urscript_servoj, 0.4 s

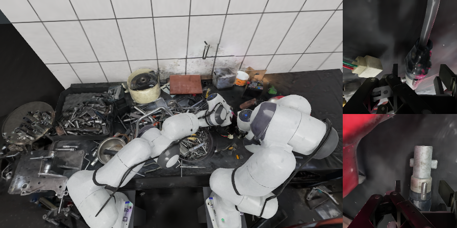R joints -30 12 -3 -150 -85 169 8, 379 -499 36, 13 -33 -93, -63 70 -34, 61. L joints -48 73 -11 -50 -41 135 122, 406 -474 31, -30 -61 -73, 61 -71 34, 64. Camera -94 -25 1127, 51 -1 -86, -4 -100 -2
servoj([-0.5300, 0.2117, -0.0464, -2.6163, -1.4867, 2.9521, 0.1431]) # right
rq_move(79) # right
servoj([-0.8463, 1.2725, -0.1963, -0.8771, -0.7242, 2.3528, 2.1232]) # left
rq_move(71) # left

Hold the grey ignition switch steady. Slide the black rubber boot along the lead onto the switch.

servoj([-0.5128, -0.0060, 0.0162, -2.7600, -1.1202, 2.8978, -0.1613]) # right
rq_move(78) # right
servoj([-0.7965, 1.1477, -0.2060, -1.0405, -0.7438, 2.3596, 2.1700]) # left
rq_move(70) # left
